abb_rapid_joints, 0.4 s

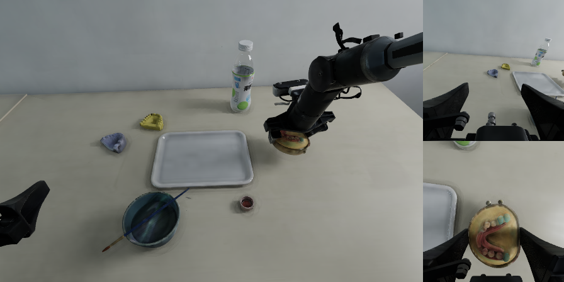R joints 12 110 -67 0 36 4, 401 -223 67, 30 4 -95, 15 -99 1, 90. L joints -6 1 0 6 22 -12, 177 292 184, 96 -7 -26, -5 -100 8, 100. Camera -7 -18 464, 71 0 -71, -2 -100 -2
T_ROB_R: MoveAbsJ [11.8,110.3,-66.8,-0.5,35.7,3.5], vmax, fine, tool0;
T_ROB_R: g_MoveTo 90.5;
T_ROB_L: MoveAbsJ [-5.9,0.7,0.1,6.4,21.7,-12.4], vmax, fine, tool0;
T_ROB_L: g_MoveTo 99.8;

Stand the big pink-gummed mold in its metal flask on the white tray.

T_ROB_R: MoveAbsJ [26.7,119.0,-82.1,2.6,42.5,-4.2], vmax, fine, tool0;
T_ROB_R: g_MoveTo 70.3;
